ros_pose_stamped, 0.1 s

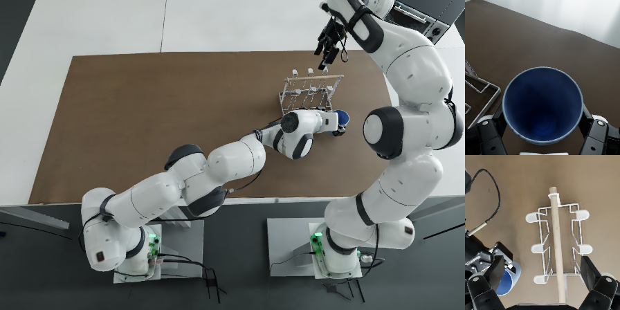R 600 -328 274, -19 24 -95, 98 -2 -20, 88. L 445 -435 98, 36 -73 -58, -87 -48 5, 75. Camera -149 -3 1074, 41 1 -91, -1 -100 -1
right_pose: {position: {x: 0.5997, y: -0.3284, z: 0.2739}, orientation: {x: -0.715, y: -0.682, z: -0.015, w: 0.153}}
right_gripper: {position: 0.0876}
left_pose: {position: {x: 0.4451, y: -0.4348, z: 0.0976}, orientation: {x: 0.772, y: -0.441, z: 0.381, w: 0.253}}
left_gripper: {position: 0.0754}

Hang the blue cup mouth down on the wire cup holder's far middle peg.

right_pose: {position: {x: 0.5869, y: -0.3203, z: 0.2836}, orientation: {x: -0.739, y: -0.643, z: -0.067, w: 0.188}}
right_gripper: {position: 0.0873}
left_pose: {position: {x: 0.4382, y: -0.3881, z: 0.1300}, orientation: {x: 0.792, y: -0.407, z: 0.356, w: 0.284}}
left_gripper: {position: 0.0354}
